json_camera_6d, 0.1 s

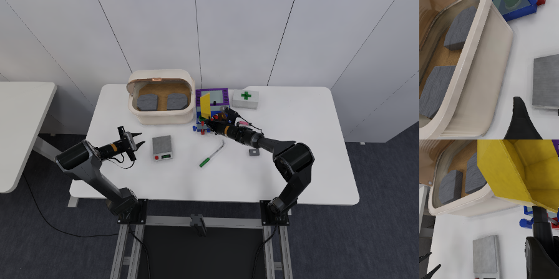R 4 -71 1042, -59 -26 77, 72 27 64, 15. L -329 -5 1066, 60 -35 72, 31 93 19, 35. Camera 1079, -2 -45 -89
{"right": {"position": [0.004, -0.071, 1.042], "rotation": [0.368, -0.929, -0.028, 0.720, 0.266, 0.641], "gripper": 0.015}, "left": {"position": [-0.329, -0.005, 1.066], "rotation": [0.737, -0.105, -0.668, 0.308, 0.932, 0.193], "gripper": 0.035}}

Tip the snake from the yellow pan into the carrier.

{"right": {"position": [-0.003, -0.078, 1.027], "rotation": [0.192, -0.975, -0.115, 0.873, 0.116, 0.473], "gripper": 0.000}, "left": {"position": [-0.329, -0.005, 1.066], "rotation": [0.737, -0.106, -0.668, 0.308, 0.932, 0.193], "gripper": 0.036}}
